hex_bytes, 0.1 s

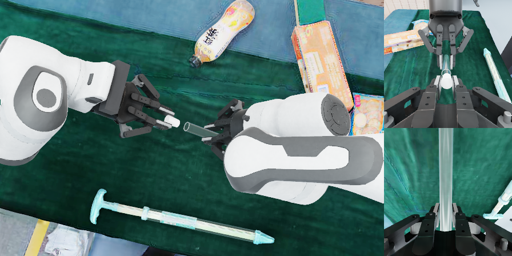R 41 980 230, -55 83 11, -20 -1 -98, 18. L -58 922 250, 79 58 -17, -21 -1 -98, 17. Camera 1105, 0 97 24, 100 0 0

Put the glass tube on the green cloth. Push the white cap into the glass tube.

8057FE800800800800FF67FF800806804811803FFF
